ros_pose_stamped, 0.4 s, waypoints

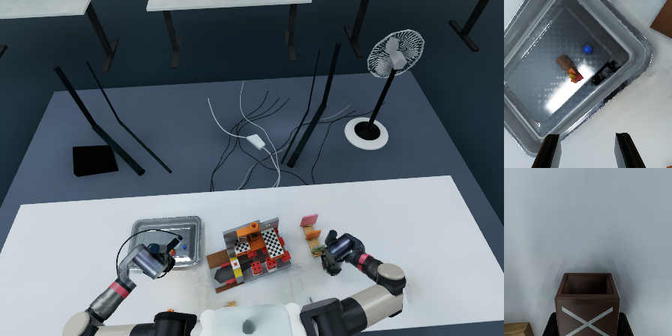R 303 -383 19, 0 0 -100, -100 -6 0, 36. L 346 344 169, 35 0 -94, -66 -71 -25, 46. Camera -96 -14 1426, 57 -3 -82, -8 -100 -2
right_pose: {position: {x: 0.3035, y: -0.3830, z: 0.0189}, orientation: {x: 0.727, y: -0.686, z: 0.000, w: 0.000}}
right_gripper: {position: 0.0358}
left_pose: {position: {x: 0.3459, y: 0.3442, z: 0.1687}, orientation: {x: -0.910, y: 0.375, z: -0.163, w: 0.069}}
left_gripper: {position: 0.0455}

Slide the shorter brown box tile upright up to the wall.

right_pose: {position: {x: 0.3030, y: -0.3829, z: 0.0184}, orientation: {x: 0.731, y: -0.683, z: -0.002, w: 0.002}}
right_gripper: {position: 0.0000}
left_pose: {position: {x: 0.3457, y: 0.3450, z: 0.1691}, orientation: {x: -0.910, y: 0.376, z: -0.162, w: 0.068}}
left_gripper: {position: 0.0461}
